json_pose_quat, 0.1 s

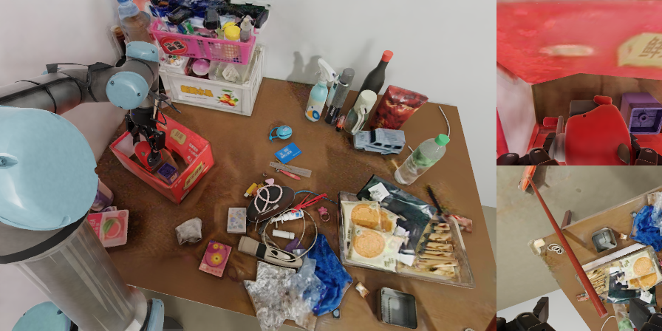R 372 -372 434, 47 -1 -88, 3 100 1, 88. L 434 548 105, -38 0 -92, 1 -100 0, 74. Camera 231 5 809, 42 30 -86, 58 -81 0
{"right": {"position": [0.372, -0.372, 0.434], "rotation": [0.240, 0.016, 0.971, 0.000], "gripper": 0.088}, "left": {"position": [0.434, 0.548, 0.105], "rotation": [0.000, 0.981, 0.007, -0.194], "gripper": 0.074}}

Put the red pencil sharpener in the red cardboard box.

{"left": {"position": [0.434, 0.548, 0.096], "rotation": [0.001, 0.981, 0.007, -0.194], "gripper": 0.034}}
